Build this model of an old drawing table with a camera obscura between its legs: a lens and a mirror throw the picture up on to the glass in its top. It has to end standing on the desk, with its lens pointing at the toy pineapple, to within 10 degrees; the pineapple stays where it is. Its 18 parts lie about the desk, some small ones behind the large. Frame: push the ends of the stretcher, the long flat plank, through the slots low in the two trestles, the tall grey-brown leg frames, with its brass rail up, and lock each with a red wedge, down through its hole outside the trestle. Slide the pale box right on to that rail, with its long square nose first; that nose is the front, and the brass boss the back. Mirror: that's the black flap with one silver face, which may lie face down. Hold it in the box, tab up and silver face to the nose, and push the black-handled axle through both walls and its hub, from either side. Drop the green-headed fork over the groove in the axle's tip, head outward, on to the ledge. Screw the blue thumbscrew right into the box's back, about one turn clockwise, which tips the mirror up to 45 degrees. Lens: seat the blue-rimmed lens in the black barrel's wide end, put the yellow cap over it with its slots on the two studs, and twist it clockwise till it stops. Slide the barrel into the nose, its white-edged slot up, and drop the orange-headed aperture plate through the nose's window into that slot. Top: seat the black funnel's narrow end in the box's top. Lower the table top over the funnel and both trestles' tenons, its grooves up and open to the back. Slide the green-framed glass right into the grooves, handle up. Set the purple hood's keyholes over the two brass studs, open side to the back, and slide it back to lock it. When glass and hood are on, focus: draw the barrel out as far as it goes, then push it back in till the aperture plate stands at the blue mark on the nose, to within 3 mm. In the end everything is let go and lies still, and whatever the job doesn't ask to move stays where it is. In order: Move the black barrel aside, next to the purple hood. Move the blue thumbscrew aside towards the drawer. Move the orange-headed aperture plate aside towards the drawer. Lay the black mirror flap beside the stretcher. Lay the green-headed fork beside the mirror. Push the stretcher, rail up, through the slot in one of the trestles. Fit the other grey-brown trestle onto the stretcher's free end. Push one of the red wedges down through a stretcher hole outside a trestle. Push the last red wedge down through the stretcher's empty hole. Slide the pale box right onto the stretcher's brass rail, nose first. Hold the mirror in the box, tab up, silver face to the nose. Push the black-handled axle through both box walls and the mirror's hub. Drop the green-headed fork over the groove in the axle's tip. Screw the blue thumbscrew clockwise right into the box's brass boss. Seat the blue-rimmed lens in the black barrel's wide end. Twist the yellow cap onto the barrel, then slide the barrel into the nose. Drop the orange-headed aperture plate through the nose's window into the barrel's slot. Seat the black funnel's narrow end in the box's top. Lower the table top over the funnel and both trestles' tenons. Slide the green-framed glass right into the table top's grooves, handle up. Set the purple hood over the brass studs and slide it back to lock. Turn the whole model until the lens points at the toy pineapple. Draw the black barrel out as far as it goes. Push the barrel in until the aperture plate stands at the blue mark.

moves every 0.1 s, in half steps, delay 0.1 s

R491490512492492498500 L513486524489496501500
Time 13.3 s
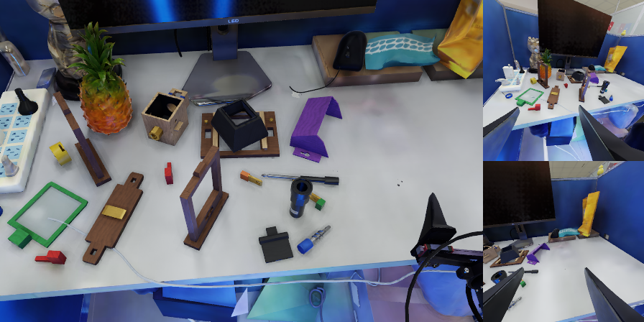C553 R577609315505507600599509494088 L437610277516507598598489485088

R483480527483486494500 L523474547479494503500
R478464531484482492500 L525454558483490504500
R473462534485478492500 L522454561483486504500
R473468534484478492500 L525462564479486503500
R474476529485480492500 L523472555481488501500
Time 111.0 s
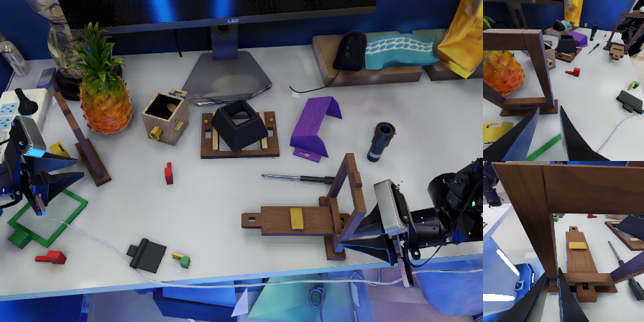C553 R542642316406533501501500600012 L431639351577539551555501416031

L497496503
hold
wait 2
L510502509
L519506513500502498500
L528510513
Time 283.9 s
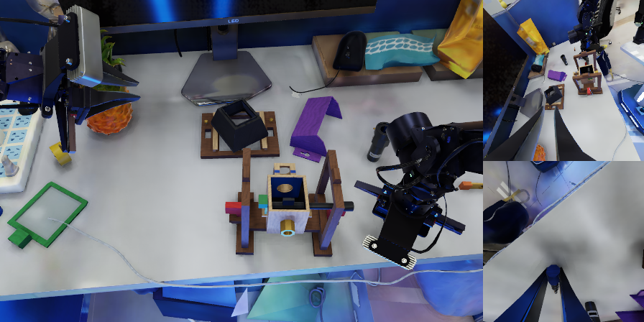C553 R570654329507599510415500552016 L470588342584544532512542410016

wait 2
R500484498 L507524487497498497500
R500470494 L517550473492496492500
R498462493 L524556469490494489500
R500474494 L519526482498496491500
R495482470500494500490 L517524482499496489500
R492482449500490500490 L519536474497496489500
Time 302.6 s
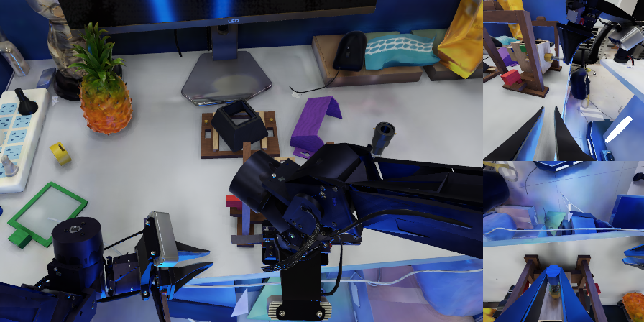C553 R521639310501598522400500503017 L491645309593523527528500404016

R499500504
R501500504
R500500506
R498500508
R500500508
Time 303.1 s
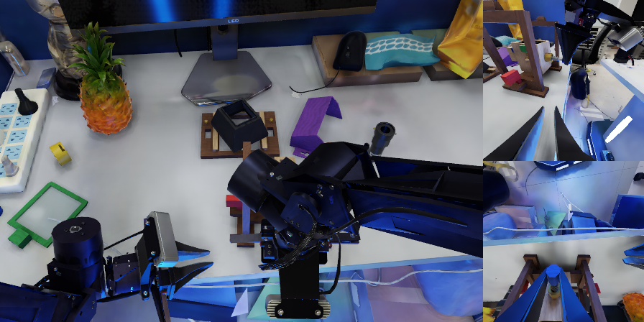C553 R521639311501598521400501503017 L491645309593523527528500404016

R499498506
R499498504
hold
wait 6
R499498506
R499498510
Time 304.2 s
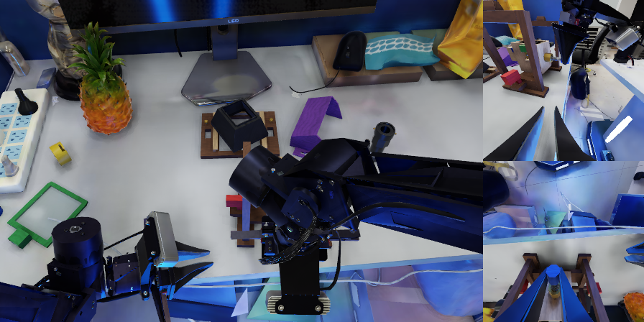C553 R521639312501598522400500503017 L491645309593523527528500404016

R499498512
R499500512
R499500512
R498500514
R498500510
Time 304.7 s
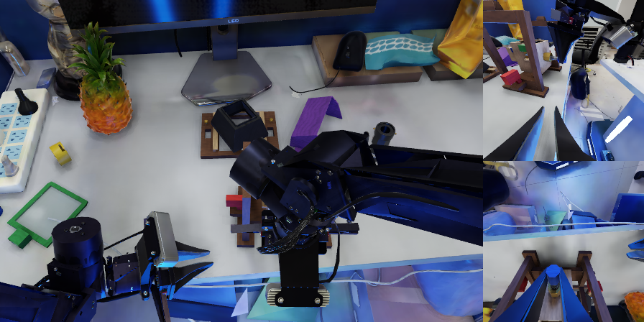C553 R521638314501598521400501503017 L491645309593523527528500404016

R498500508
R499500504
R497500503
R497500503
R499500504
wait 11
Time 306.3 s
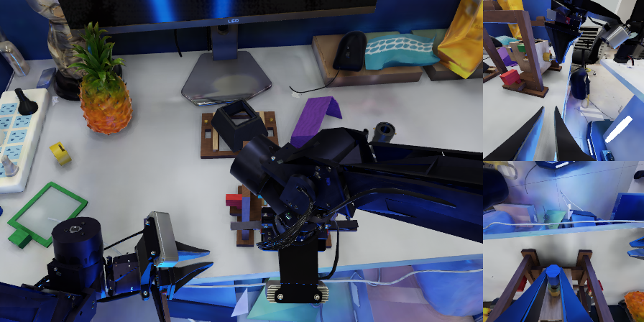C553 R521639315501598521400500503017 L491645309593523527528500404016

hold
R500500500 L496498493486490498511
R499500498 L491494485472480497511
R499500498500500498514 L491488485466472495509
R500500498500500498512 L492486490465470493500
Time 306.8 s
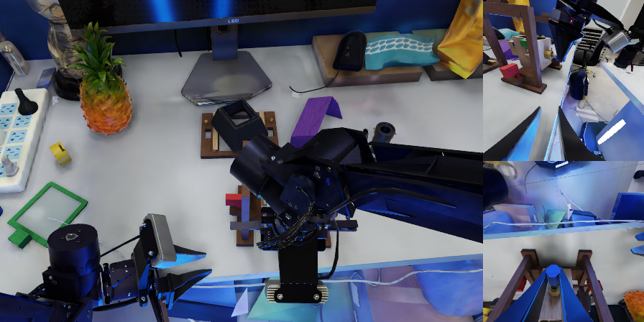C553 R520639315501598522400500503018 L490644307591526533537487408028

R501472490500502500510 L494488490467472492500
R507448471494502499500 L496488493468472490500
R510450469492502498500 L499490496479480493500
R518466470491514504519 L501490496480478491500
R523478467491528512519 L501490494474474487500
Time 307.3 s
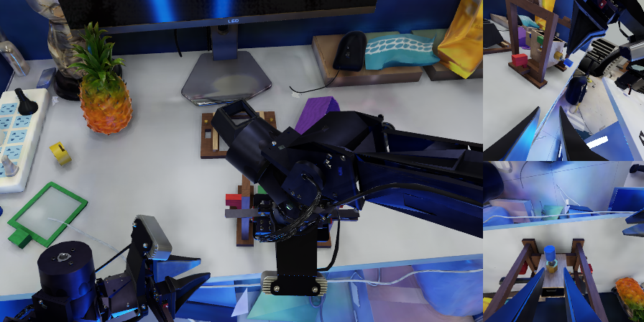C553 R519629315498597526400497505036 L489642304586529543551465421029

R523476467493536521514 L504488493471470484500
R521480466492538523500 L503486495471468482500
R520482472492538523500 L505486495472468479500
R521484474492538525500 L505484497472468479500
R524486479491538527500 L507484498473468477500
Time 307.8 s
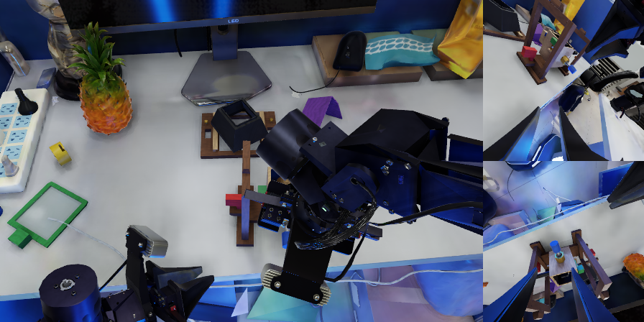C553 R523622312486594530409476534049 L491640301578529555560440448029

R523488481491538527500 L509484498475468475500
R522490485491538527500 L509488498476468473500
R524492486491538527500 L508486500476468471500
R526494488491536529500 L510486501479468470500
R527494492491536529500 L510486501479470470500
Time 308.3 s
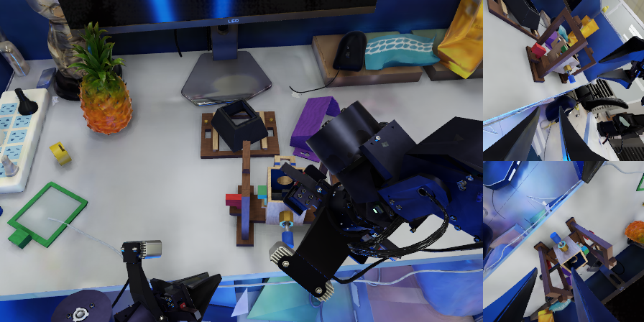C553 R529618313477590536428459556049 L494638300571527566556422472029

R526496496490534531500 L512488501479470470500
R528496497490534531500 L512490501479470468500
R527498499492532533500 L512492501480470466500
R527500501492532533500 L512492503480470466500
R528502505492532533500 L512490503482472465500
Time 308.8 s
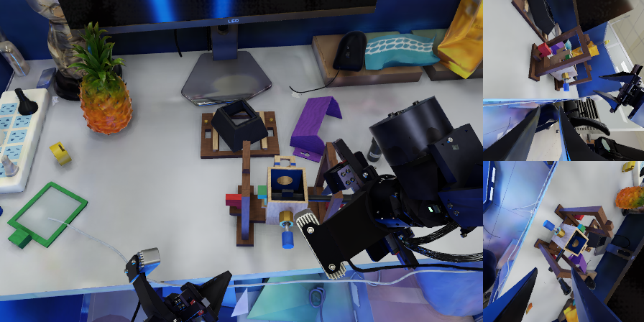C553 R537615317467583545460445573049 L498636300561522576537407498029

R529502507491530535500 L514490503483472463500
R528504511493530535500 L514492503483472463500
R526506513493528537500 L513492505485474461500
R527506515493528537500 L513492505485474461500
R527506517494526540500 L513492505485474461500
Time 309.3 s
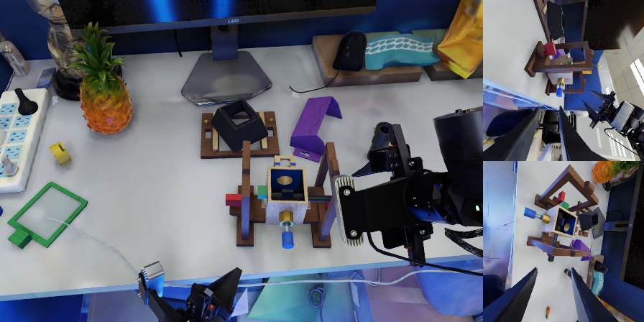C553 R546615323461575554492439579049 L502635300553518583511402514029

R526508519494526540500 L515492506486476459500
R526510521494524540500 L513494505488476460500
R527512525495524542500 L513494505488476460500
R526514527495524542500 L513494505488476458500
R526514529497522545500 L513496505488478458500
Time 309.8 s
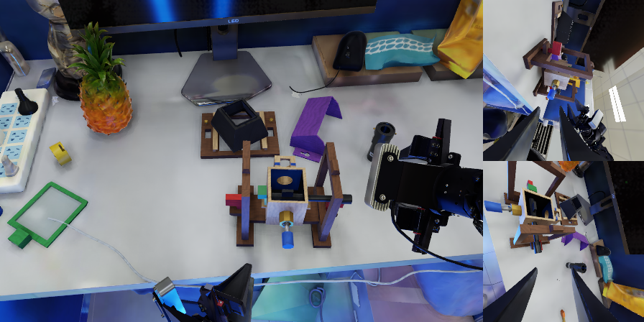C553 R556617331456563564527441576049 L507634301543512590479405523029

R525514531497520545500 L513498505490478458500
R525518533499520545500 L513498507490478458500
R524518535499520545500 L513498507490480456500
R524520537500518548500 L513498507490480456500
R523520539500516548500 L513500507492480457500
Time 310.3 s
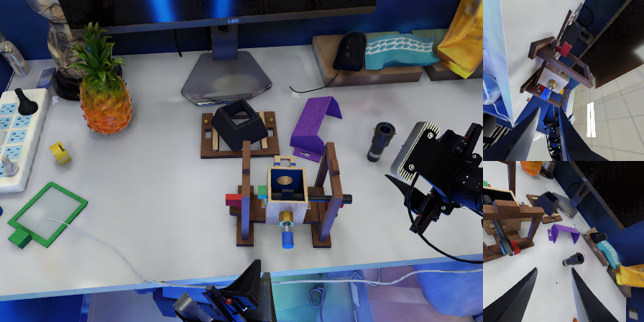C553 R565621341454548575557452566049 L511634302532507594447419525029

R521522540502516548500 L513500507492480457500
R519524540502516548500 L511500507493482455500
R514528541504514549500 L511500507493482455500
R514528541504512549500 L511502507495482455500
R507530539506510549500 L510504509494484457500
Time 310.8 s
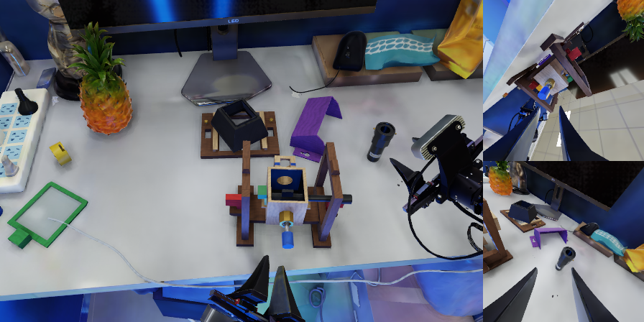C553 R572629352454530583580473554049 L515634305521503598420443519029

R501530535505508545500 L508504508496486460500
R496518524504502534500 L505502505497488470500
R494514517503500528500 L503502503498490477500
R489520512502500525500 L501502502497492479500
R487524509498500522500 L501502502497492481500
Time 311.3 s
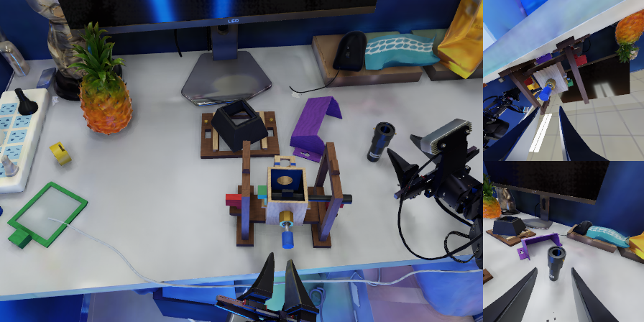C553 R574636360454513588588492547049 L517635306514501599408464513029

R490518508499500518500 L501504502498494485500
R492516506498500516500 L502504500499494487500
R493518504497498514500 L500504500499494489500
R492514500495498511500 L500502500498496491500
R493510496496498507500 L503502503498494483500
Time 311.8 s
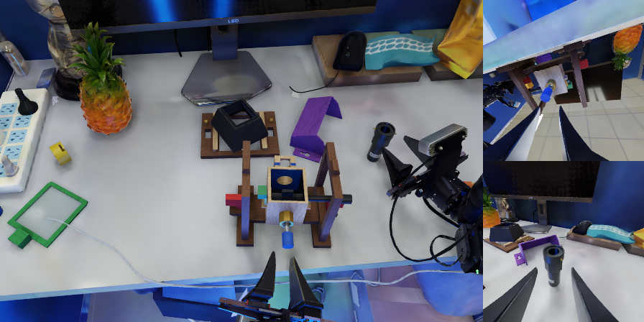C553 R574638363454508589589498546049 L518635307511500599405472511029

R491508494495498505500 L507506506498490475500
R491510494495496505500 L505506505499490473500
R492510492493496504500 L501506502498494483500
R492510492493496504500 L498504500498496493500
R493508494495496503500
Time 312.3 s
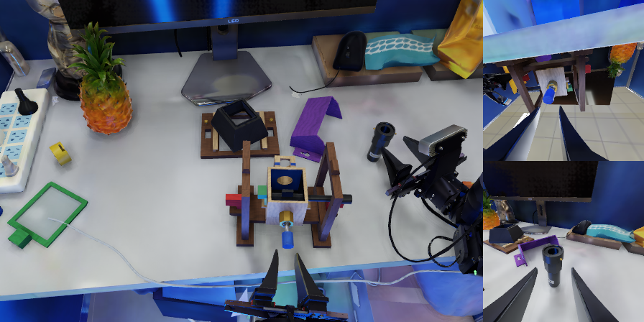C553 R573639362454508589589500546049 L519636308507500600401486507029

R495502497
R497502497
hold
hold
hold
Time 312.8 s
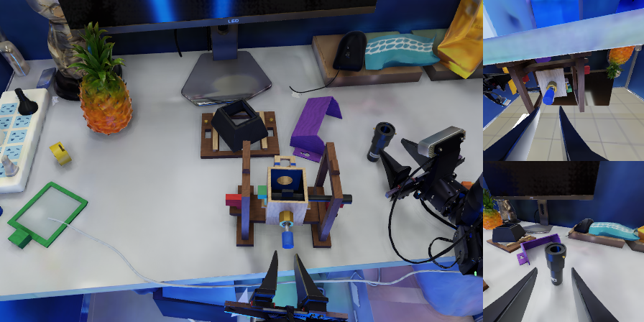C553 R573639362453508588588500547049 L519636308506500600401486506029

hold
L503500503501496488500
L508502508500492475500
L506506508501492473500
L501506504500496484500
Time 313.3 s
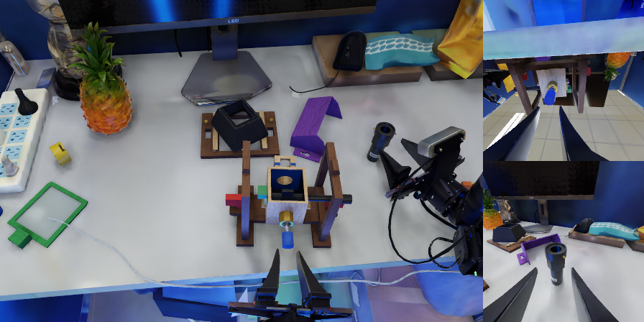C553 R573639362453508588588500547049 L520636309503499600400497503029

L500504502500498494500
hold
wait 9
L497502503500502502500
L496500507501504504500
L498500518
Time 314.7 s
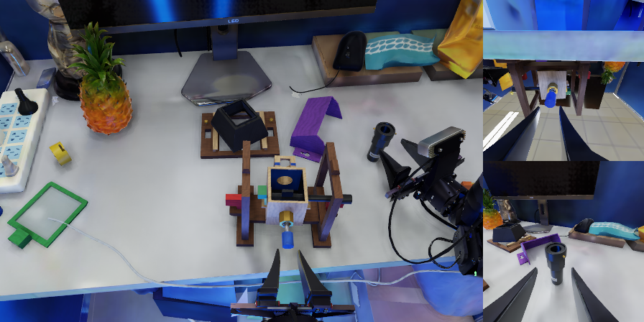C553 R573639362453509588588501547049 L520637309502500600400499502029

L500498525
L503498528
L504500526
L504500517
L502500507500502500495
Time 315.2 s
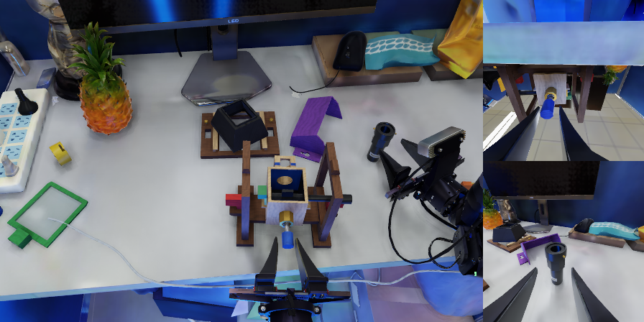C553 R573639362453509588588501547049 L520637315503499600400499503029

L502500500500502500495
L502500500500502500494
L502500500500502500494
L502500500500502500494
L500500500500502500494
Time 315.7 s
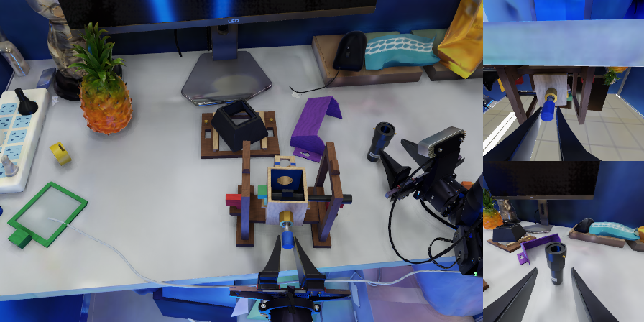C553 R573639362453509588588501547049 L520637315503499600400499503020

L500498502500502500494
L500498502500500500494
L500498502500500500495
L500498502500500500495
L500498502502498542507
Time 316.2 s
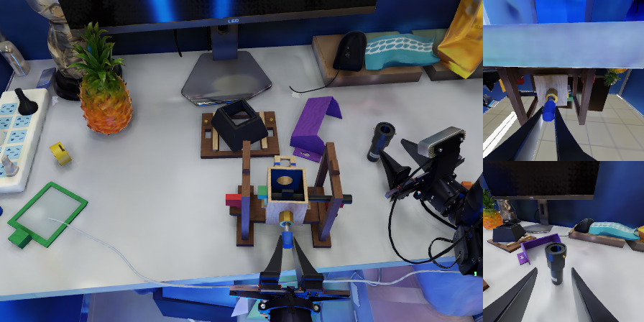C553 R573639362453509588588501547049 L520637315504499600400498504017

L500498502504498583500
L500498502505498609500
L499498504505498617500
L499498504505498619500
L501498504505498619500
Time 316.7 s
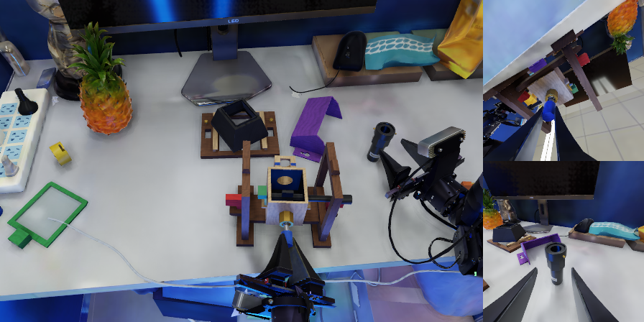C553 R573639362453509588588501547049 L520637315504499600427432502017

L501498502505498619500
L501498502504500621500
L501500502504500621500
L501500502504500621500
L501500502504500621500
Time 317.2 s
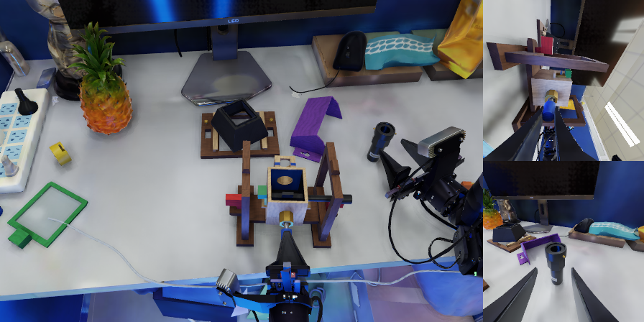C553 R573639362453509588588501547049 L521636316504499600516401499017

L501500502504500621500
L501500502504500621500
L501502502504498621500
L501502502506498621500
L501502502506498621500
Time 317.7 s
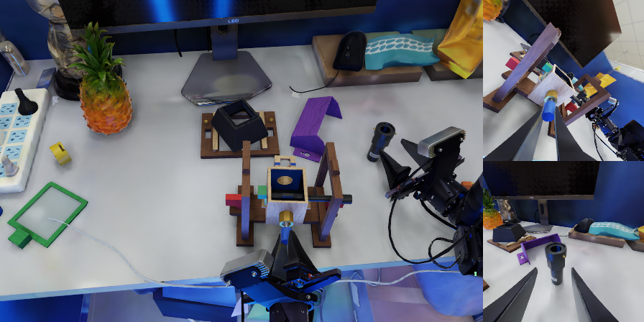C553 R573639362453509588588501547049 L521637317504499600583444496017

L501502502505498619500
L501502502505498619500
L500502502505498619500
L500502502505498619500
L499502504505498619500
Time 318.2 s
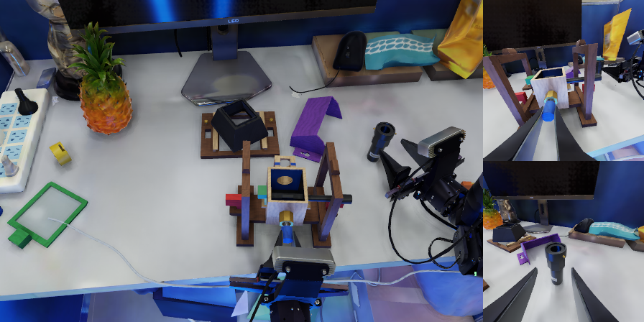C553 R573639362453509588588501547049 L521637317504500600595530496017

L499502504505498619500
L499502504505498619500
L499502504505498619500
L499502504505498619500
L497502503505498619500
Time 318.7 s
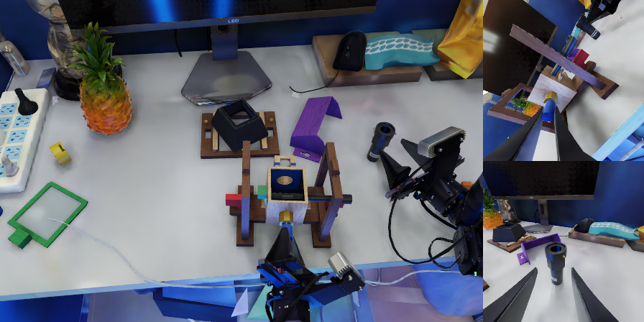C553 R573639362453509588588501547049 L521637318505500600535594498017

L498502501507498617500
L497502503507496617500
L497500503507496617500
L497500503505496617500
L497500503505496617500
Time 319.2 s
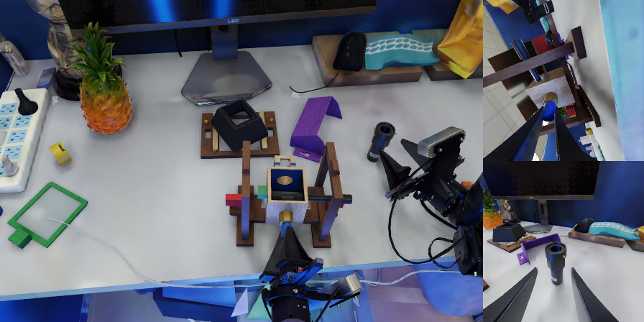C553 R573639362453509588588501547049 L520637318505500600441581503017

L497500503505496617500
L497500503505498617500
L497500503507498617500
L498500501505498578514
L498500501503498536508
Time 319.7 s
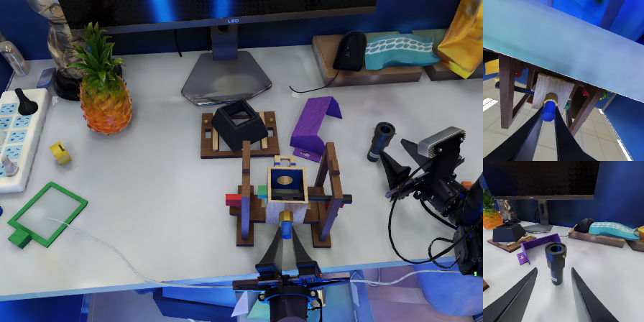C553 R573639362453509588588501547049 L520637319505500600402518504024

L498500500499498465500
L500500500496500410500
L500500500495500381500
L500500498495500373500
L500502498496500417500
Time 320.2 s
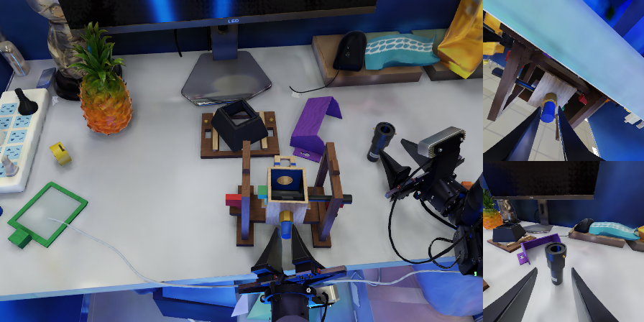C553 R573639362453509588588501547049 L520637319504500600433574503026

L499502498498500460500
L500502498501500490500
hold
hold
hold
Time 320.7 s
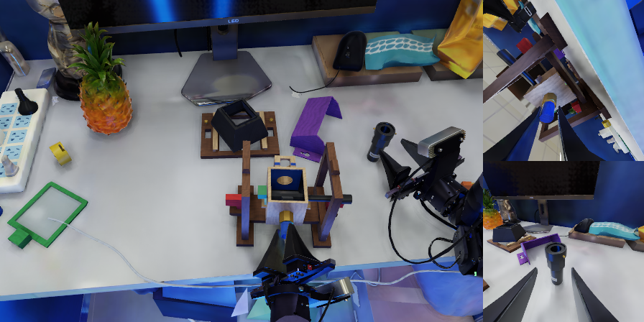C553 R573639362453509588588501547049 L520637319504500600441581503026

hold
hold
L500500498497500454500
L500500498496500410500
L500500500495502381500
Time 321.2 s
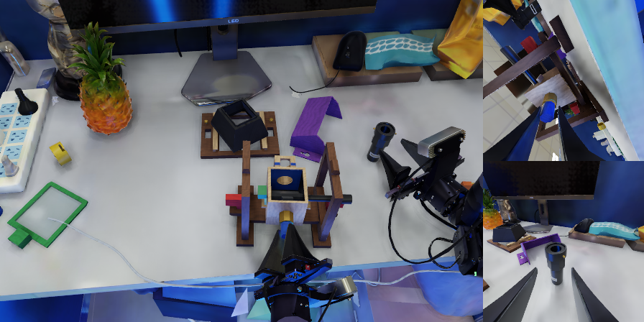C553 R573639362453509588588501547049 L520637319504499600462592502026

L500500500493502374500
L498500500494502370500
L498500500494502370500
L500498500494502370500
L500496500494502370500
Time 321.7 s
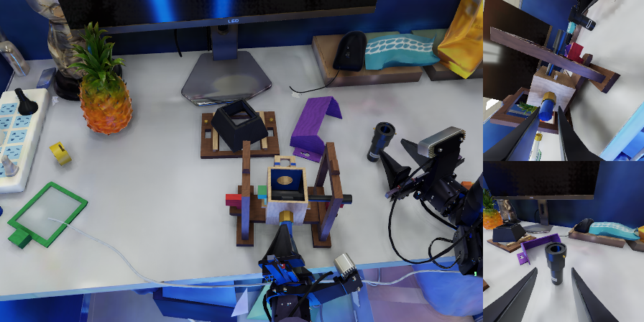C553 R573639362453509588588501547049 L521638319504500600563578497026

L500496500494502370500
L500496502493502372500
L498496501495502373500
L498496501495502373500
L498494501496500417495
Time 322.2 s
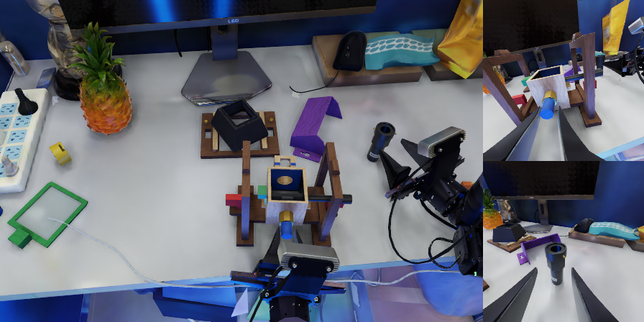C553 R573639362453509588588501547049 L521638319505499600600495495025

L500496502498500460495
L499496504501500529494
L497496503503498577494
L499496504504498604494
L499496504504498613494
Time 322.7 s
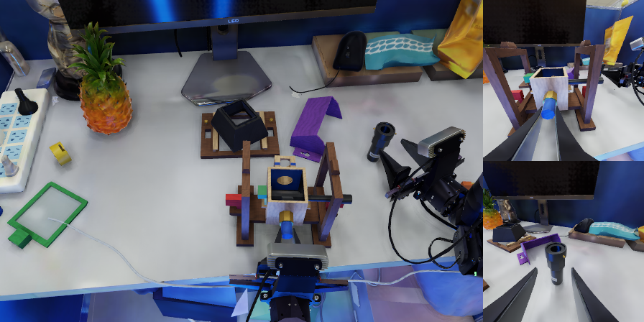C553 R573639362453509588588501547049 L521638319505500600596528496018

L499498504504498614495
L499498504504498614495
L500498502503498616507
L500500502505498619500
L500500502505498619500
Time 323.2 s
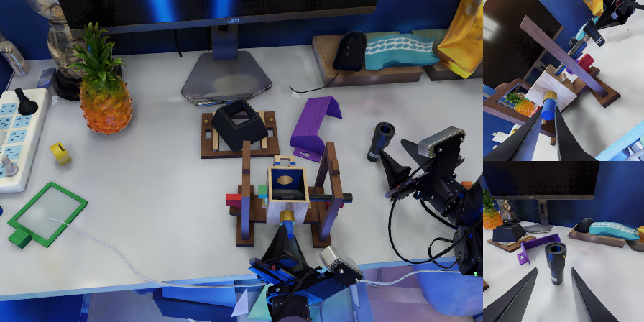C553 R573639362453509588588501547049 L521638319504500600549587498017

L500500502503498616500
L498502501503498616500
L497502503503498616500
L495502503505496617500
L495502503505496617500
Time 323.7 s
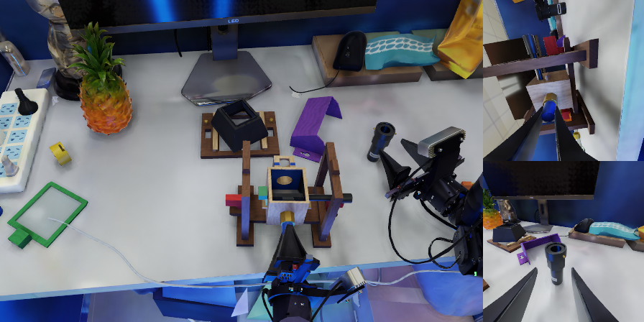C553 R573639362453509588588501547049 L521637319505500600466594502018

L495500505503496577500
L494500509501498537500
L494500509501498513500
L494500509500498506500
L496500507
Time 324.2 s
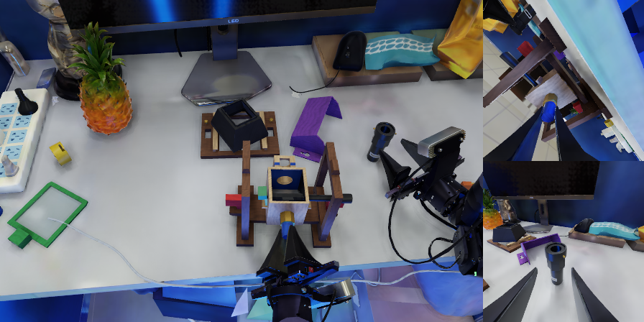C553 R573639362453509588588501547049 L521637319505499600438578503018

L496500507
L494500507
L494500507
L497500503
L499500504
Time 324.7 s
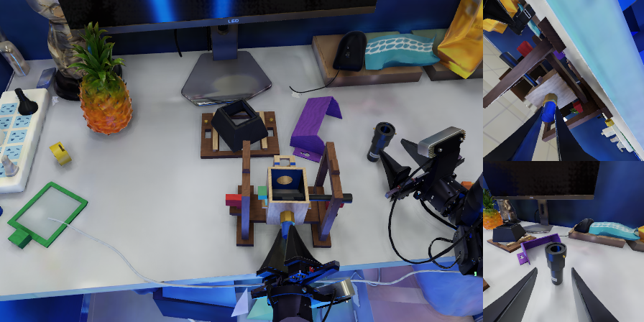C553 R573639362453509588588501547049 L521637319504499600437578503018

hold
hold
hold
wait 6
R495502511498504500500
R491504520
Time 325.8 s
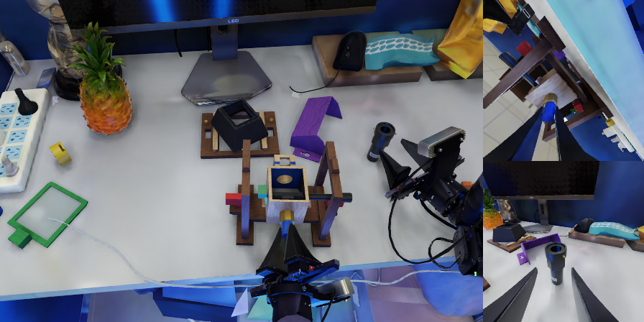C553 R572639362453509588588501547049 L521637319504499600437578503018

R490504524498508500500
R495504521498508500500
R498508518498508501500
R499506510
R498506510
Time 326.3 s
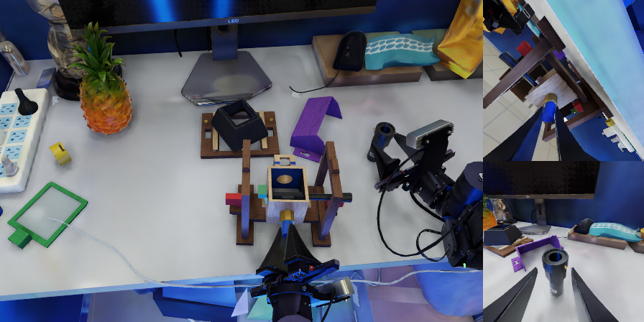C553 R570639366456509589590501544049 L521637319504499600437578503018

R497502514
R496504516
R499504512
R500506506498504500460
R501504502498504500460
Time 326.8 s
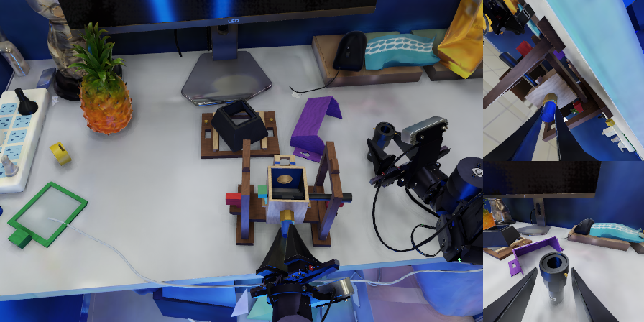C553 R569639369457509590590501543036 L521637319504499600437578503018

R501504502498502500464
R502504500498502500470
R502504500498502500470
R502504500498502500470
R502504500
hold
